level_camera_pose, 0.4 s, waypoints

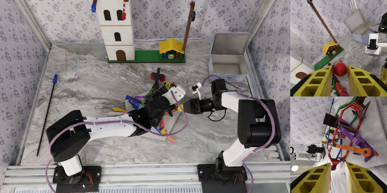R 145 860 414, -94 35 3, 33 87 37, 23. L 94 748 456, 44 21 87, 75 44 -49, 23. Camera 953, -2 87 49, 100 2 0
R536715353406535503533587537023 L523687364544521587575544451023

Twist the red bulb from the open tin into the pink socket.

R536711354405529506529582549023 L523692362533552579584522450000
